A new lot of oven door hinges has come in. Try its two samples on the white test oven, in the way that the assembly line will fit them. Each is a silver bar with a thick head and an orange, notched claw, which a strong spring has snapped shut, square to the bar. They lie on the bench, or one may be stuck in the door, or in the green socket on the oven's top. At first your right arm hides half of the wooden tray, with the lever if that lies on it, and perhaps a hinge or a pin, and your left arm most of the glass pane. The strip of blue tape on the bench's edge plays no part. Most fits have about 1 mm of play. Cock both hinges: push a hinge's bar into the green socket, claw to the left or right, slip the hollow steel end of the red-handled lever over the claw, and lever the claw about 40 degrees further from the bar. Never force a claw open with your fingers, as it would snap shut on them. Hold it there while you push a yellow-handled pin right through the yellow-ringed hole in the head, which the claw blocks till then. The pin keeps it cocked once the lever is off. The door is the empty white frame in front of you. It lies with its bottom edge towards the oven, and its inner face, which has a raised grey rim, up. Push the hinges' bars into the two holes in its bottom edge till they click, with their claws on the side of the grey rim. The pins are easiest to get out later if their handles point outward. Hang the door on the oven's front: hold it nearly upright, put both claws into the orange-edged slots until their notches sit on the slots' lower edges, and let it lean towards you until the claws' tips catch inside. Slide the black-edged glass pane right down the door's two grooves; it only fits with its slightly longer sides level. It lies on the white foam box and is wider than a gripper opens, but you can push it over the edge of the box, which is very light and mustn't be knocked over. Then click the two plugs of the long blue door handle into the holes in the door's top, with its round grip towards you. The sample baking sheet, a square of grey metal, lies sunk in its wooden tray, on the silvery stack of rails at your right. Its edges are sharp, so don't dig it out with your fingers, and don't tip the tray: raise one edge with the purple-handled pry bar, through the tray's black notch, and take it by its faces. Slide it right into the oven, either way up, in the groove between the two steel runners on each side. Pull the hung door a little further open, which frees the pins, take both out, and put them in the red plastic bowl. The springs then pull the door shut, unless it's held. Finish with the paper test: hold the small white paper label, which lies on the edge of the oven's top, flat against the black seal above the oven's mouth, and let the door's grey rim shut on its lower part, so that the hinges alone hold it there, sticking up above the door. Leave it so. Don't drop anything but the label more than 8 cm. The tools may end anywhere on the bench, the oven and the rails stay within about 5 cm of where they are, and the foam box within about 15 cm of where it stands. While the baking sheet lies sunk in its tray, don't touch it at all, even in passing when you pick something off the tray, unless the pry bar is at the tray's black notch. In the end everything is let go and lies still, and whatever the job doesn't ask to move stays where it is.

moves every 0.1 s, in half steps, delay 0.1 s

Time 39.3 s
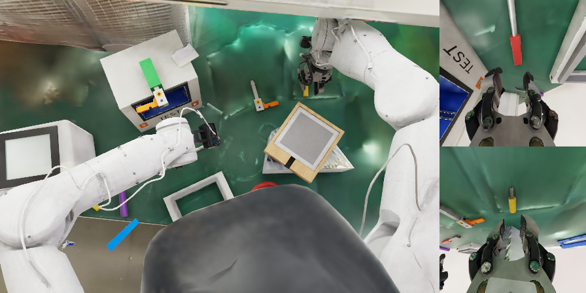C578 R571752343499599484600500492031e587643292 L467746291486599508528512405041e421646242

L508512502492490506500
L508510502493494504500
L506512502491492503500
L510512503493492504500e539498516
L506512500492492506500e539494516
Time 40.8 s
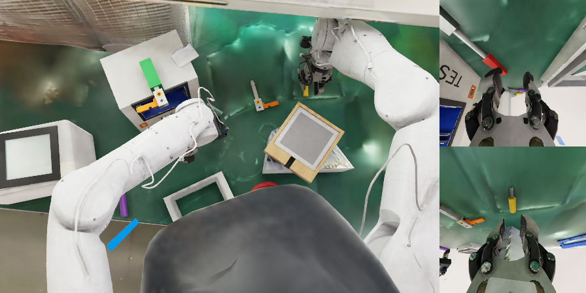C578 R571752343499599484600500492031e587643292 L471752291477597490540500408041e439650249

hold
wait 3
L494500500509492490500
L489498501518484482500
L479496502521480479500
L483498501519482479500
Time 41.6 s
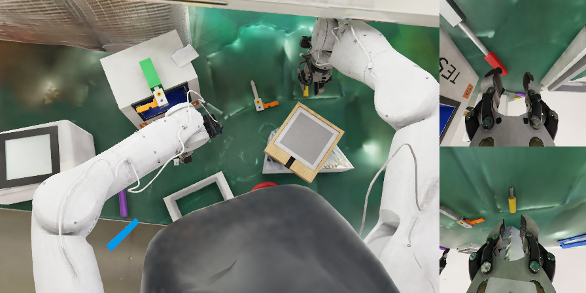C578 R571752343499599484600500492031e587643292 L469752292485599497548504412041e432648246

L479500500517482478500
L480500502516482475500
L480500502514480475500
L479502502514480475500
L480502502515482477500
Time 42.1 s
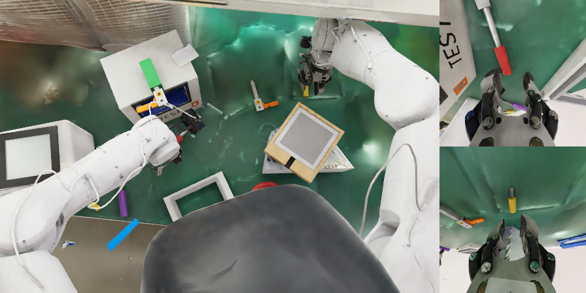C578 R571752343499599484600500492031e587643292 L464752294506599512563506423041e415647238

L483502501512484481500
L489502501509488484500
L489500501506490487500
L491500502505490489500
L491500503508490488500
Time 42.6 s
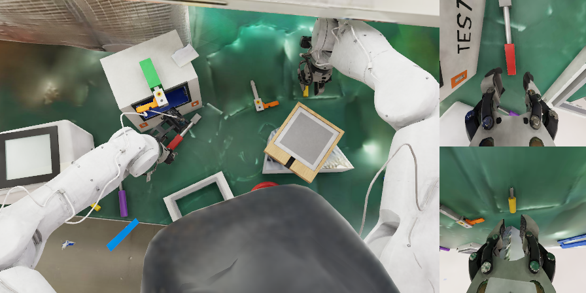C578 R571752343499599484600500492031e587643292 L460752296519595524574502432041e405649229

L491502502508490488500
L492502500505494491500
hold
hold
L503500497
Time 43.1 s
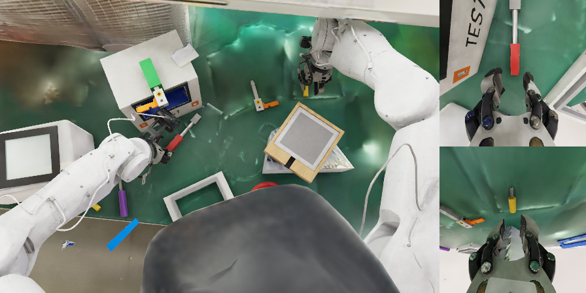C578 R571752343499599484600500492031e587643292 L458752296523593529577500436041e403650226

L503500497
hold
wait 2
R501516498 L505516504
R501528498500498500500 L508528507
R497532495 L511530505
